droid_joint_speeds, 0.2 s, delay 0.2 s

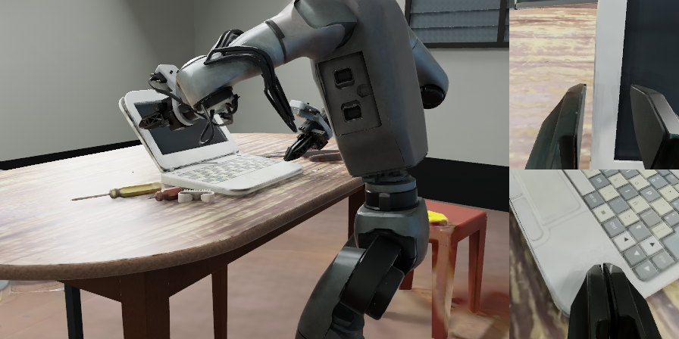R joints 14 -36 -2 -26 8 13 53, 180 -132 32, 43 69 -58, 84 -54 -1, 0. L joints -61 54 -69 -16 -79 -3 59, 377 87 117, 94 -6 -34, -7 -100 0, 29. Camera -323 907 253, 48 -85 -21, -87 -49 0

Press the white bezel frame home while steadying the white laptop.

[-0.01, 0.01, 0.03, 0.08, -0.01, -0.09, -0.01, 1.00, 0.02, 0.00, -0.01, 0.01, 0.04, -0.02, -0.03, 0.65]
